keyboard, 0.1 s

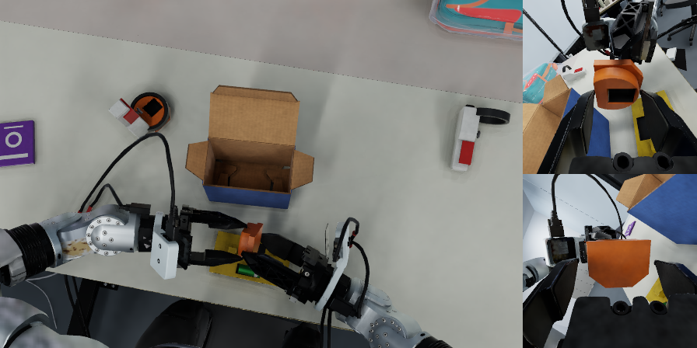R -4 792 98, -88 -4 48, 20 87 44, 74. L -33 789 106, 99 14 -8, -14 51 -85, 41. Camera 899, 0 97 25, 100 0 0

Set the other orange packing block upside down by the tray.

R> d15 f1 s7 x1 L> x12
